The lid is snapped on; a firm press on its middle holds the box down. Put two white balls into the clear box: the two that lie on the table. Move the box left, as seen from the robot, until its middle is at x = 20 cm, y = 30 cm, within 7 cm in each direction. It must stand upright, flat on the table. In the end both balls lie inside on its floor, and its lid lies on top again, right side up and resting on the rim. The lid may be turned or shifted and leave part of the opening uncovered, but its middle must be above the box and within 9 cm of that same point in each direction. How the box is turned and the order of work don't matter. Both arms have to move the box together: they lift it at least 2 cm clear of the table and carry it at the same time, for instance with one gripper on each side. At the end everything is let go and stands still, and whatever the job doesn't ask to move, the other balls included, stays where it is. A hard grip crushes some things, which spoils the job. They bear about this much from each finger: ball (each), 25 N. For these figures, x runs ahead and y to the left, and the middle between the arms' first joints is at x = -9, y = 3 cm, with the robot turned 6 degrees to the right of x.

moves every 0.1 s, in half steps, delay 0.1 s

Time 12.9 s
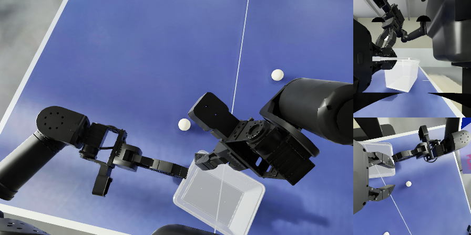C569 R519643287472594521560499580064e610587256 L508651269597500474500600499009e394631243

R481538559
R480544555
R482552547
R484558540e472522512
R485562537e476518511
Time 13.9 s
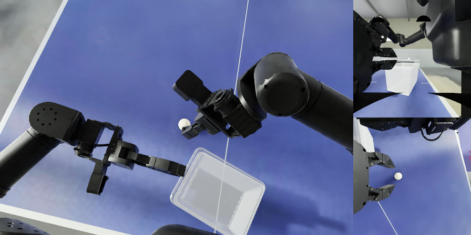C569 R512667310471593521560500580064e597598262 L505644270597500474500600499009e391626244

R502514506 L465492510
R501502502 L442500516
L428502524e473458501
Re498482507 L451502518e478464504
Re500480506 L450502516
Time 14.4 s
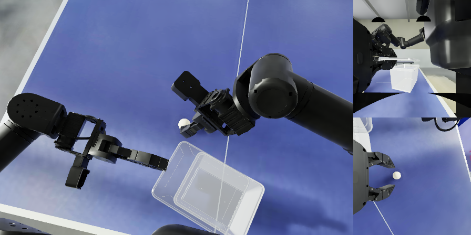C569 R512669311472594521560500580064e596597263 L495642273597500474500600500009e386619245

R504498501 L438502515
L428502524
L451500518e481460507
L451500518e478448510
L437504513
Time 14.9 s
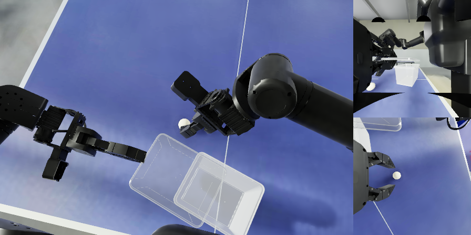C569 R512669311472594521560500580064e596595263 L481642278597499474501600500009e382612245

Re497484505 L429502520
Re497484505 L451498518e488460508
L451500518e485446513
L437506513
L434504518
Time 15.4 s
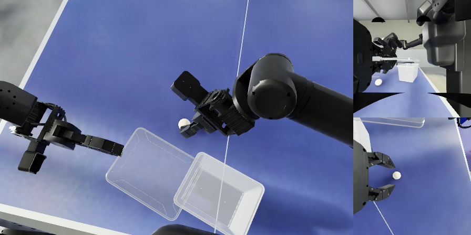C569 R512669311472594521560500580064e597594263 L466641282596500474500600500009e379602247

L452500515
L460500513e495466512
L461502511e497466511
L463504510
L471502508
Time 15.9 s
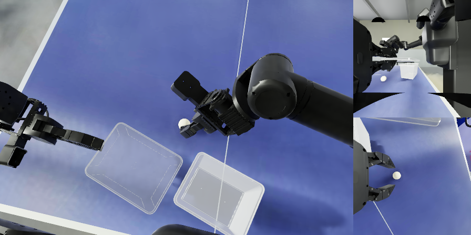C569 R512669311472594521560500580064e597593263 L454641285596500474500600500009e378595249

L477500508
L481502507
L485500506
Re497490503 L485500506
Re497490505 L485500504
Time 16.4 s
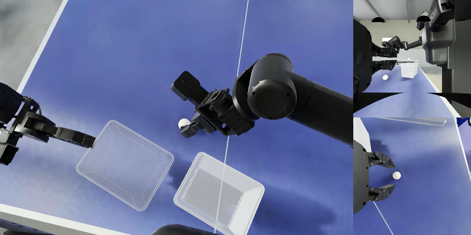C569 R512669311472594521560500580064e597593264 L448641287596500474500600500009e378594250

L487500506
L490502503
L496500501e499492504
hold
hold
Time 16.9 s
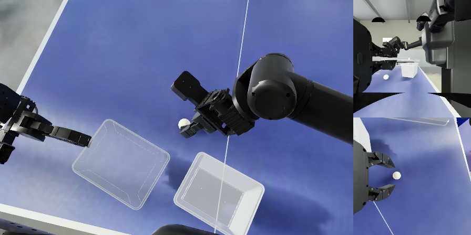C569 R512669311472594521560500580064e597593264 L447641287596500474500600500009e378593250

hold
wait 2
R490528503
R483556507
R482568503
R485560504
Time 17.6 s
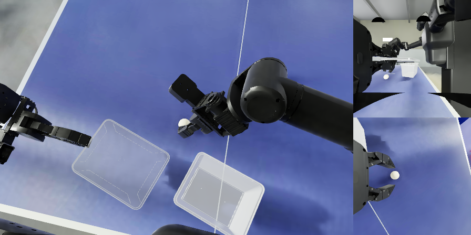C569 R510675312472593522560499580064e595595264 L446641287597500474500600499009e378593250

R488542503
R490530503
R494516502498500499494
R498506501498500499494
R500502500499500498488
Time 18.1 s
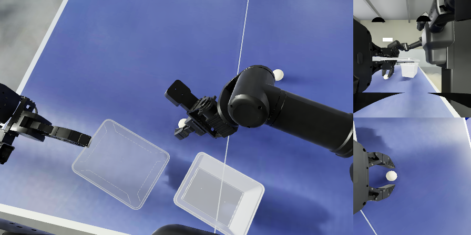C569 R508683313472594520560500580061e592599265 L446641287597500474500600499009e378593250

R500500500500500500488
R500500500500500500488
R500500500500500500488
R501500502500500500488
R501500502500500500488
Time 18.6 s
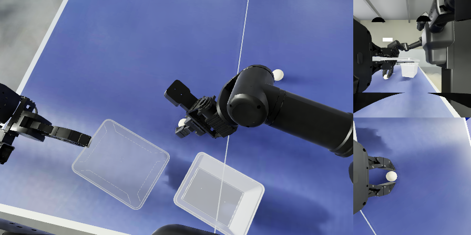C569 R507683313472594520560500580044e591599265 L446641287597500474500600499009e378593250

R502500501500500500492
hold
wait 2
R505484496500500500506
R510466493
R512446492502500499504
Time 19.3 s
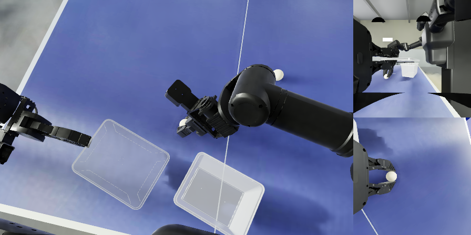C569 R508682312473594520560501580039e592598264 L446641287597500474500600499009e378593250

R516438489e519484495
R509458495e513494494
R500484500
hold
R497500497
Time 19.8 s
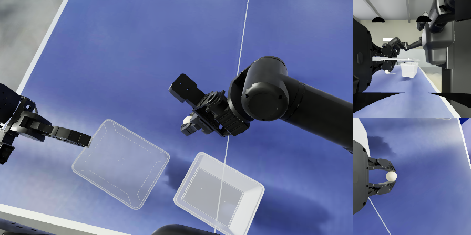C569 R511673311473594521560500580039e596594264 L446641287597500474500600499009e378593250

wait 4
R510464475495510497500
R521426450490518494500
R526406445492518492500
R531406446493520490500
R531418433490520488500
R531428425490520488500
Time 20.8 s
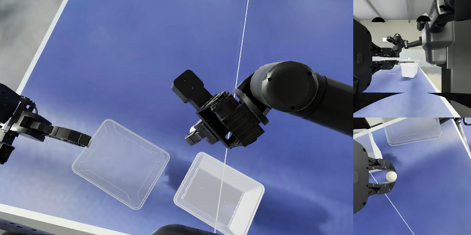C569 R517652295483597514573503568039e600584263 L446641287597500474500600499009e378593250

R525454425493518490500
R518476431495514491500
R516486429494512493500
R510492456495508497500e512458490
R510498456497508497500e510454491
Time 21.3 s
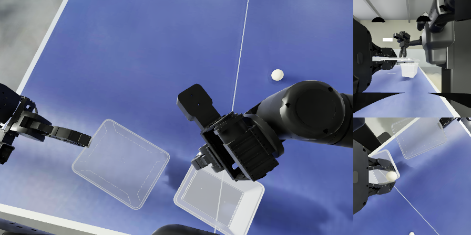C569 R520645277490599509581503558039e605575260 L446641287597500474500600499009e378593250

R516498446496512493500
R513500426493512491500
R508500454496508495500
R506522461497504497500e498476499
R507544459496508495500e496484501
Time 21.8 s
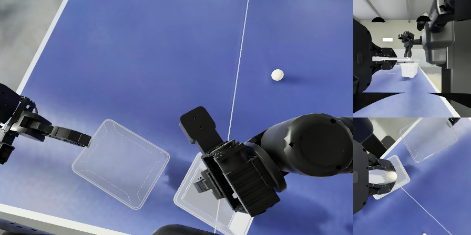C569 R522646265495600507586501551039e607571259 L446641287597500474500600499009e378593250

R512548453496508493500
R507558471497504497500
R502570491
R499578496
R499550496e490512509
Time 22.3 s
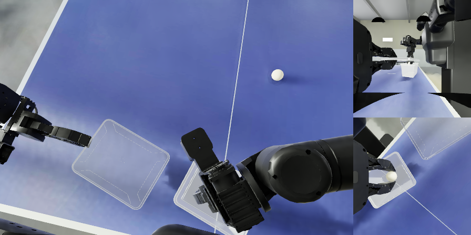C569 R523661260497600506588500548039e605574260 L446641287597500474500600499009e378593250

R501550496e490510507
R502554506
R502556501
R500546500
R500536500
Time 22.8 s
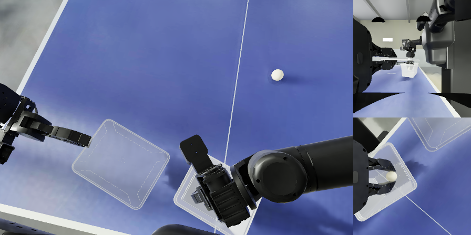C569 R523672260497600505588500548039e603579262 L446641287597500474500600499009e378593250

R501530498
R500524500
R500520500
R501518502
R501518502
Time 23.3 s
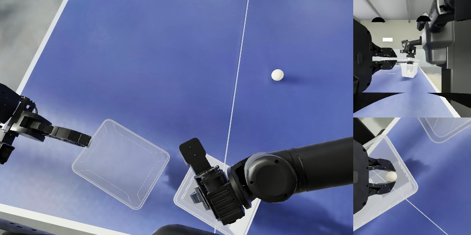C569 R523678260497600505588500548039e602582262 L446641287597500474500600499009e378593250

R501518502
R500518500
R500512500
R500506500498500501514
R501502502500500500511
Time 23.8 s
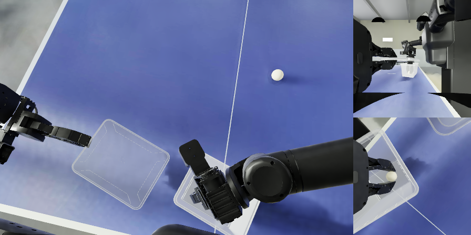C569 R523681260497600505588500548040e601584262 L446641287597500474500600499009e378593250

R502502501500502500509
hold
hold
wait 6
R499452498
R501404496
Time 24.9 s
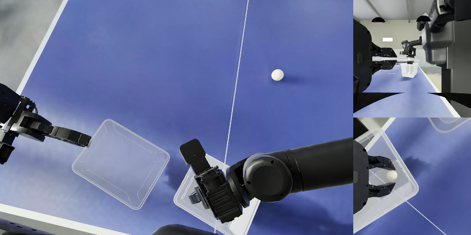C569 R523681259498600504588500547049e602583262 L446641287597500474500600499009e378593250

R499376504
R502376506
R510384520
R519390532507500502500
R532432554509504502515
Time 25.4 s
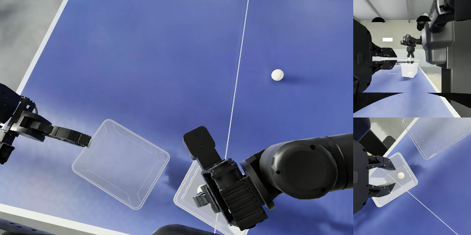C569 R526651260497600503588501547049e608568258 L446641287597500474500600499009e378593250

R539472566509504502515
R544494567507506502512
R529496544504506501500
R531498543504506501500
R537500552
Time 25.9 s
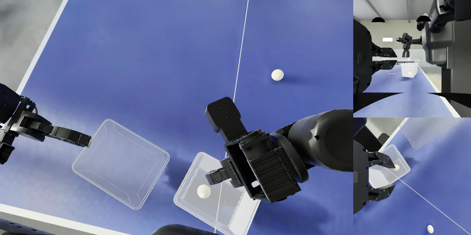C569 R533647272496600509590500544064e614565251 L446641287597500474500600499009e378593250

R547500564504506501500e519496480
R531500543504506501500
R531500545504504501500
R537504552504502501500
R547506564504506501500
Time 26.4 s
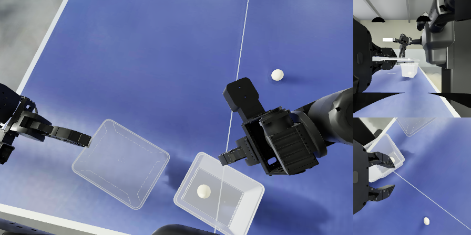C569 R542648284495599512591499542064e617565248 L446641287597500474500600499009e378593250

R530506541
R530508541502506501500
R537512550505504503500
R546514560505506503500
R530508541
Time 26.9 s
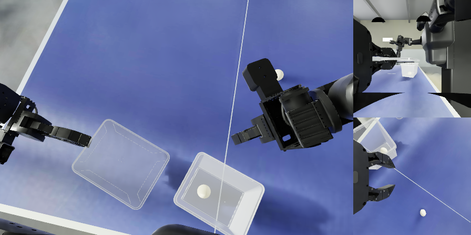C569 R552651298494598516592499539064e619567246 L446641287597500474500600499009e378593250

R528510542502504501500
R535514551504504501500
R543516559506506500500
R527510538
R528512540502504501500e499520504
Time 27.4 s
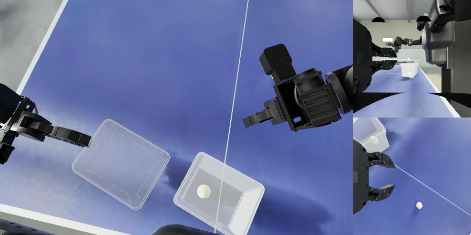C569 R560654309494598519593499536064e620570246 L446641287597500474500600499009e378593250

R535514551503504503500e498524507
R541518559505506503500
R528512540
R525512539502504501500
R532514549502504501500
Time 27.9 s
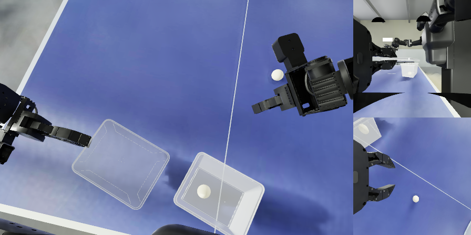C569 R568658320493597523595499533064e619574247 L446641287597500474500600499009e378593250

R543516559504506501500
R528510540
R528510540502504501500
R533514551505504503500
R543518559504506501500
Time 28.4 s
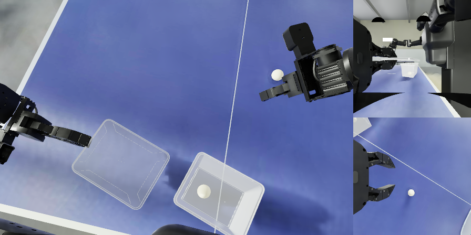C569 R577661332493596526596499530064e617575250 L446641287597500474500600499009e378593250

R527512538
R525510539502502501500e487516514
R534516549505504503500e483518515
R538518554505506503500
R525512539
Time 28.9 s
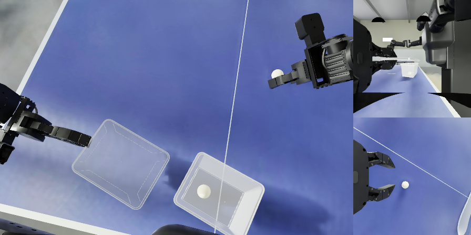C569 R586665345492595530597500526064e612578254 L446641287597500474500600499009e378593250

R524510533502504499500
R521510531
R523510529502502501500
R517508522
R516506519502502499500
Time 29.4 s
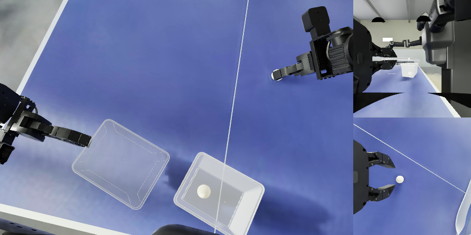C569 R591667352492594532597500525064e608579258 L446641287597500474500600499009e378593250

R509504516
R508504512
R510504512500502500500
R510504512
R508504512502502499500
